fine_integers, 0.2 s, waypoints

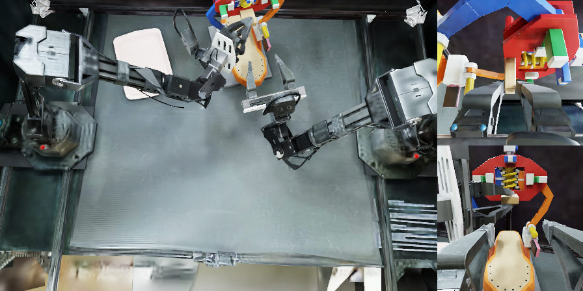R 144 -84 198, 93 26 26, 25 -97 6, 58. L 239 -47 216, 87 -50 2, -2 2 100, 14. Camera -284 22 937, 28 0 -96, 2 -100 1
14394,-8379,19825,-17887,-2989,-23637,5807,23917,-4694,21622,13907,8082,8175,1396

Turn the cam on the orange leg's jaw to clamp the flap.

14613,-8798,19556,-19731,-2824,-21666,3996,24012,-4578,21298,14154,8244,8106,0
